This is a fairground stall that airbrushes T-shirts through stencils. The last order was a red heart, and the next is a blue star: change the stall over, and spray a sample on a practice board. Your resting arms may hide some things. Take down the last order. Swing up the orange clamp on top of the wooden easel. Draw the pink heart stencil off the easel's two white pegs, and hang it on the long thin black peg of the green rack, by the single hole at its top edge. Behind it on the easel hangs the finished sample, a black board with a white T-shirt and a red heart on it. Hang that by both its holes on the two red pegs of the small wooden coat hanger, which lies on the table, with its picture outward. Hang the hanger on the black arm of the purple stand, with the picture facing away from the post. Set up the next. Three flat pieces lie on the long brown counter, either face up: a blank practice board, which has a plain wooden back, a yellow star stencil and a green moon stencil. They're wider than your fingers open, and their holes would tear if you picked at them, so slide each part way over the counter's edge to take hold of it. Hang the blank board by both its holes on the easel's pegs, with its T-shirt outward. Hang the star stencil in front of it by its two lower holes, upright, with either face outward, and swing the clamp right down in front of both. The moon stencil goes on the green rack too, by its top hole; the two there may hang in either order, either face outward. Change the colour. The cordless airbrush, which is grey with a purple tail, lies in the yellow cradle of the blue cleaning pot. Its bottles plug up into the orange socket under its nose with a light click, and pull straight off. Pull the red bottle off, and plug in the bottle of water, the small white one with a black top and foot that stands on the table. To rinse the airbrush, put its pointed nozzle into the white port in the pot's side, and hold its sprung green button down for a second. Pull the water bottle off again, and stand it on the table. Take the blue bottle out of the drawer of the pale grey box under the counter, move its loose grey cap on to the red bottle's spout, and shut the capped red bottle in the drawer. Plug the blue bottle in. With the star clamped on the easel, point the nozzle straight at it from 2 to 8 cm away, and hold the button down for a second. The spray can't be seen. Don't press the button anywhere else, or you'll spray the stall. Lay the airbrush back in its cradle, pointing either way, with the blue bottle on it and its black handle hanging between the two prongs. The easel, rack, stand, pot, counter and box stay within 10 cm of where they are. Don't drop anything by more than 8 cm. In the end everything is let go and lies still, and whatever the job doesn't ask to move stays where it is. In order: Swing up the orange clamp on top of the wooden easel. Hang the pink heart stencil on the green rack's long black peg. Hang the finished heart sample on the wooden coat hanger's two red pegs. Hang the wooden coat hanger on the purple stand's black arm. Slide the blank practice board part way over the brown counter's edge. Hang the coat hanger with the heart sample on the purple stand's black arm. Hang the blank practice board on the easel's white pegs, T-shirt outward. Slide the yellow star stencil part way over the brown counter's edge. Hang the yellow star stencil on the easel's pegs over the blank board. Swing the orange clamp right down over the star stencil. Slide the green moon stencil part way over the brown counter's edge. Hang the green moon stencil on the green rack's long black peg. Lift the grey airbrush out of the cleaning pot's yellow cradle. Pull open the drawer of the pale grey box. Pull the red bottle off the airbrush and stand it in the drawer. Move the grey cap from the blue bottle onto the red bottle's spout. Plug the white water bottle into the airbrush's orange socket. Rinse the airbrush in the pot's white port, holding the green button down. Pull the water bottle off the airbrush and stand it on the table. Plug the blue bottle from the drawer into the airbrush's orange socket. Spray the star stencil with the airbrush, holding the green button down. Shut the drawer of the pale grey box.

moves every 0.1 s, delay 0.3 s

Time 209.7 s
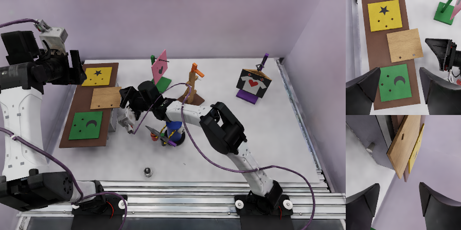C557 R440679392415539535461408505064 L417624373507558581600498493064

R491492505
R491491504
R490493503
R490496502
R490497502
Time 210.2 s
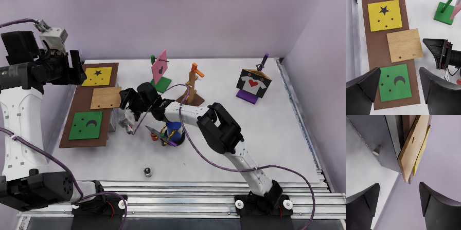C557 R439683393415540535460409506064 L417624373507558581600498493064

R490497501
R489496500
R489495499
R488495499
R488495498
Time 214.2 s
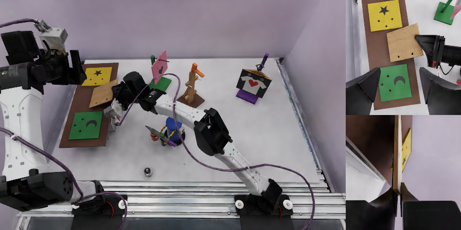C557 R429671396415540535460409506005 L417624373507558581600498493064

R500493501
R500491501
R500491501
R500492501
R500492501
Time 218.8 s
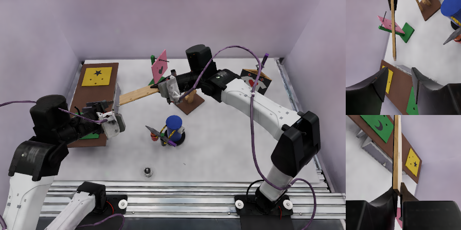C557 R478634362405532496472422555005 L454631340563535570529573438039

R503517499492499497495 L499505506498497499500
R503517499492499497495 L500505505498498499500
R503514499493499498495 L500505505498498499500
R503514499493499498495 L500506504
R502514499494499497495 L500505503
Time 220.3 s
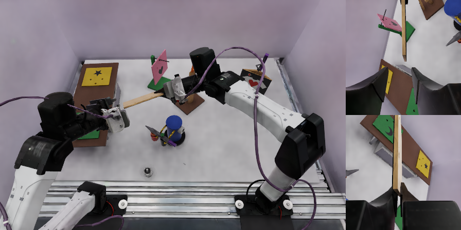C557 R480637359406532491470429564005 L455633343561536571530572438039

R500495501
R500496500
hold
hold
hold
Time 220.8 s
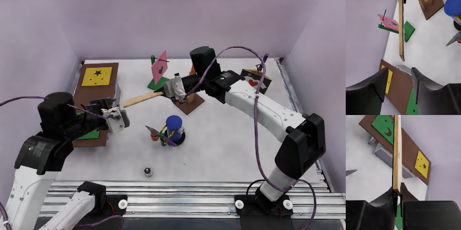C557 R480636359406532491470428563005 L455633343561536571530572438039

L502502503500499500500
L504503506
L507505509499498500500
L507507512499497500500
L507507514499497500500
L505506514499496500500
L503503513500496499500
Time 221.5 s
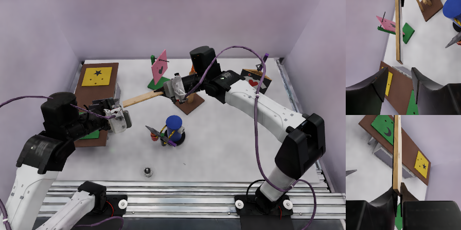C557 R480636359406532491470428563005 L457634344562536570529573438039

L501501510501497499500
L501501509
L502502508
L504503508500498499500
L504505508
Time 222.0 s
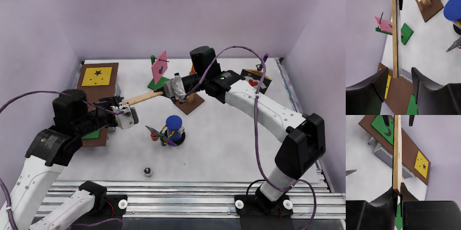C557 R480636359406532491470428563005 L460636347561537570529572437039

L502503506
L500501505
L499499503
L498499503
L499499502
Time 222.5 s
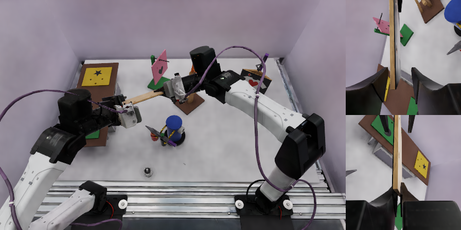C557 R480636359406532491470428563005 L461637349561537570529572437039

L498500502
L498500502499499500462
L499500502499499500462
L499500501499500500475
hold
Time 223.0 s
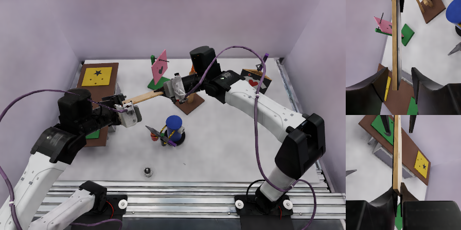C557 R480636359406532491470428563005 L461637350560537571530572437032

hold
hold
hold
hold
hold
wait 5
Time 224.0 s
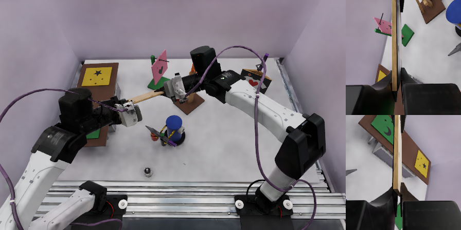C557 R480636360406532491470429563005 L462637350561537571530572437005

hold
R499500500501500500534
R499501500501500500534
R500501500500500500529
R500504501 L501495501
R500508501497501499500 L502493502504500500496
R500508500497501498500 L502493502504500500496
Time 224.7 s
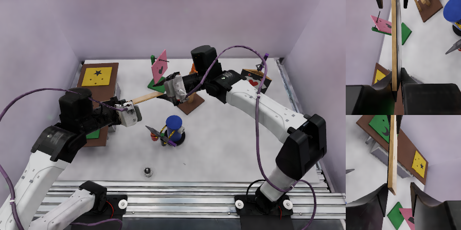C557 R480634360405531492471426561037 L461639349560539570530570435005

R500508501497500498500 L502494503504500500496
R511500500498499498500 L501494504503500500496
R521495499499498498500 L500495504503500500496
R531495498498498498500 L500496503
R538493498497498499500 L500496502
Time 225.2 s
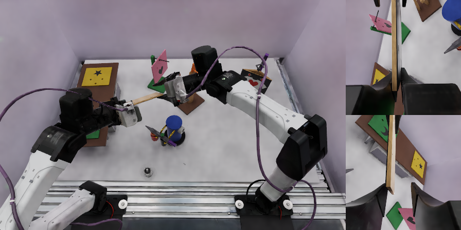C557 R480635360405531492471426561038 L461639349560540570530570435005

R539490501494501501500 L500498501
R537493505490504503500
R541509513481510503500
R548526519473515502500
R554537522467520503500
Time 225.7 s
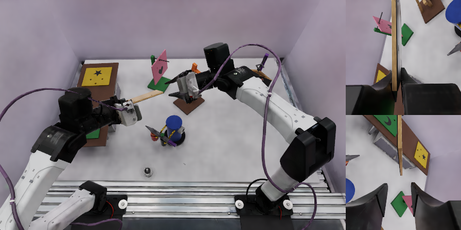C557 R492635363406533495472429564038 L461637350560537570530571436005

R556539522465522504500
R557537515465523507500 L511496508496498494496
R556533511466524509500 L522492517492497488496
R555531505467524511500 L542498529484496482496
R553529502469523512500 L557507536478495479496
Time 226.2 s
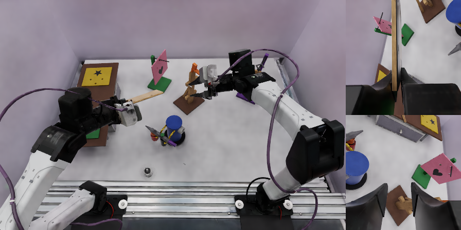C557 R513649372406534510493454589038 L461637350560537571530571437005

R543523498475519511500 L568519536473494478496
R534518496480514510500 L572524532472492478496
R517506496489507507500 L571526526473490478496
R505497496495502506500 L572522523475489478496
R499492497499499504500 L571526523476487479496
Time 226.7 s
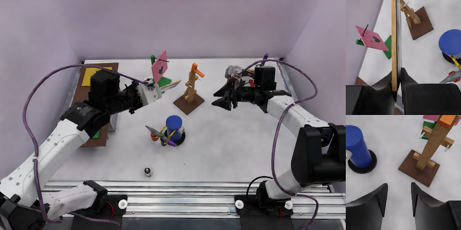C557 R536665374410533529528493596038 L480643361565545562540549423005

R497492496500498504500 L570531523476485480496
R497493496500497503500 L565537524477483482496
R497494496500497503500 L561541526478481483496
R498495497500498502500 L546538526481483485496
R499496498 L534535525484486487496
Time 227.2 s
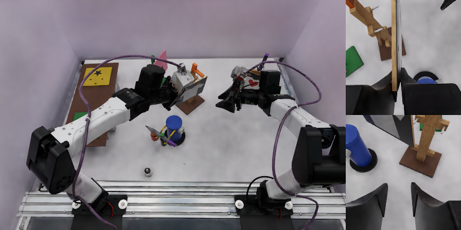C557 R539666373411532532534501594038 L508658369567552553554515417005

R500497499 L510523523490492491496
L494511522496497495496
L483501523499497497496
L477498526499496497496
L485499518499497498496
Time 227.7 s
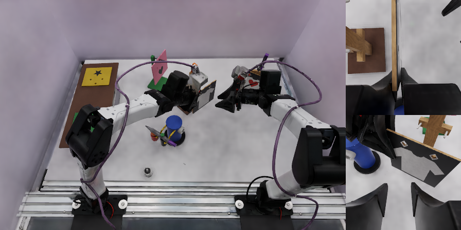C557 R538665372409530530532502595038 L523676377564558551566493425005

L494501509
L501502502
L502500500
L503500499
L503500499
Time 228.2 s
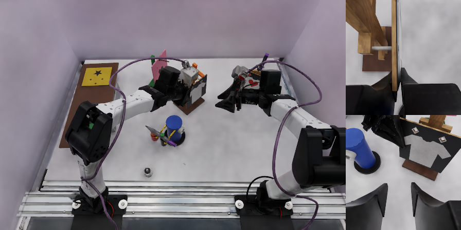C557 R538665372409530530532502595038 L516677385561557554571491430005

L502499499
L502499499
L502499499
hold
hold
hold
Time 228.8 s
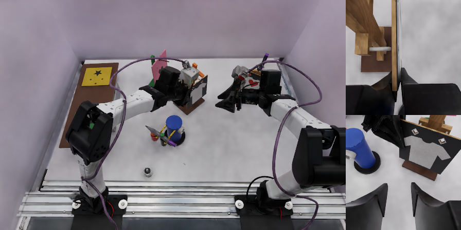C557 R538665372409530530532502595038 L517677385562557553570490429005

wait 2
L498501501
L497502502501501501496
L497501503
L497500504502501501496
L497500504
L498499503
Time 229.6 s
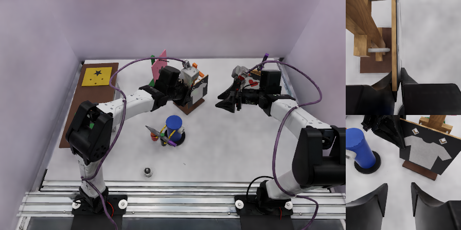C557 R538665372409530530532502595038 L517677385563557552569490428005

L497499504
L496500505
L495501507
L495501507
L497501505
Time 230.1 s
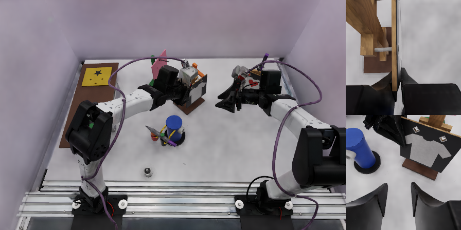C557 R538665372409530530532502595038 L516677386563557553568491428005

L499500502
hold
hold
hold
L499500502
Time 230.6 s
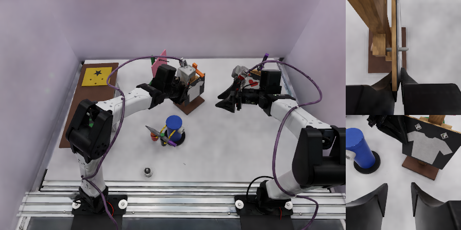C557 R539665372409530530532502595038 L514678388563557553569491428005

L498500504501500499496
L498501504
L498501503
L498502501
L499502499
L499502499
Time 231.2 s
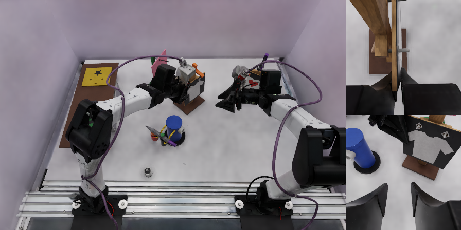C557 R539665372409530530532502595038 L514677389564556553568491427005

L499502499
L498505498499500500530
L497508496498500501530
L492501490498500501527
L486497483496500502500
L481494479496500503500
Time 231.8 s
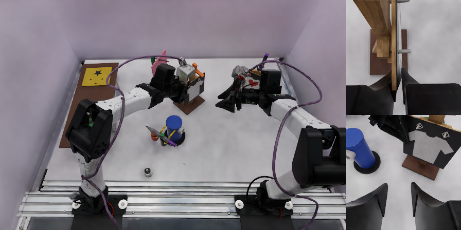C557 R539665372409530530532502595038 L514677389564555553568491427020

L478489477496499503500
L476485475496499502530
L474487474496500503530
L467504481489496503522
L461518490484493503500
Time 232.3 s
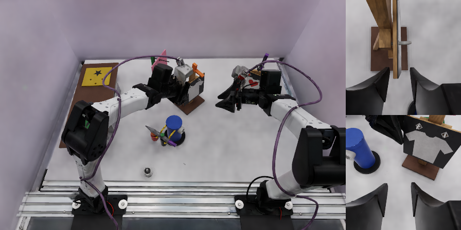C557 R539665372409530530532502595038 L511675387564555553568491427038

L448523506483488502500
L438521517483485501500
L432514527487482499500
L431508534489481498500
L433500537493481496500
